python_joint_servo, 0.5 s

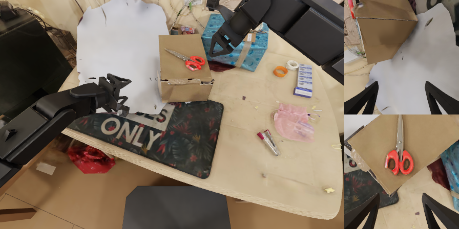R joints -62 33 60 -84 -67 12 76, 640 -117 237, 24 34 -91, 82 -57 0, 64. L joints 19 -44 -36 101 -48 -30 7, 570 192 115, 67 -54 -51, -39 33 -86, 69. Torso joints 58. Base. Camera 218 27 552, 49 0 -87, 0 -100 0
right.servo_j([-1.078, 0.568, 1.044, -1.474, -1.166, 0.204, 1.334])
right.gripper.move(0.064)
left.servo_j([0.324, -0.766, -0.629, 1.756, -0.845, -0.528, 0.131])
left.gripper.move(0.069)
torso.move(0.058)
base.move(0.000, 0.000, 0.000)

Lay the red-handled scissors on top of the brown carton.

right.servo_j([-1.085, 0.689, 1.078, -1.574, -1.235, 0.207, 1.304])
right.gripper.move(0.070)
left.gripper.move(0.070)
base.move(0.000, 0.000, -0.001)
